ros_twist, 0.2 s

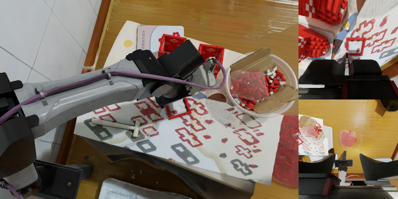R 272 -451 320, 47 -3 -88, -1 -100 2, 87. L 294 78 31, 15 -28 -95, -89 -46 -1, 6. Camera 132 49 639, 23 14 -96, 19 -98 -9

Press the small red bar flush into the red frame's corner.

right_twist: {linear: {x: 0.000, y: 0.000, z: 0.000}, angular: {x: 0.00, y: 0.00, z: 0.00}}
right_gripper: {position: 0.087}
left_twist: {linear: {x: -0.004, y: 0.005, z: -0.026}, angular: {x: 0.04, y: 0.04, z: 0.00}}
left_gripper: {position: 0.000}
